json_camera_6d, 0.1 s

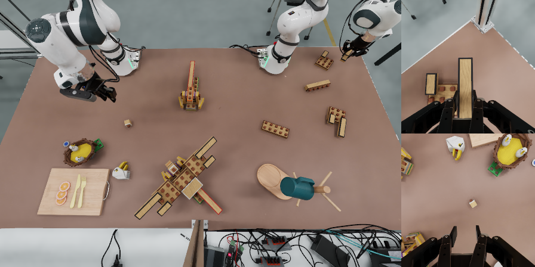R -430 -163 768, 2 34 94, -98 -19 9, 43. L 951 -511 1060, 18 14 97, 77 60 -23, 31. Camera 939, -2 -34 -94
{"right": {"position": [-0.430, -0.163, 0.768], "rotation": [-0.211, 0.922, -0.325, -0.977, -0.191, 0.091], "gripper": 0.043}, "left": {"position": [0.951, -0.511, 1.060], "rotation": [0.612, -0.791, 0.003, 0.771, 0.595, -0.226], "gripper": 0.031}}

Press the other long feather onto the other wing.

{"right": {"position": [-0.430, -0.163, 0.768], "rotation": [-0.211, 0.922, -0.324, -0.977, -0.192, 0.090], "gripper": 0.043}, "left": {"position": [0.950, -0.512, 1.062], "rotation": [0.610, -0.792, 0.005, 0.772, 0.593, -0.229], "gripper": 0.000}}
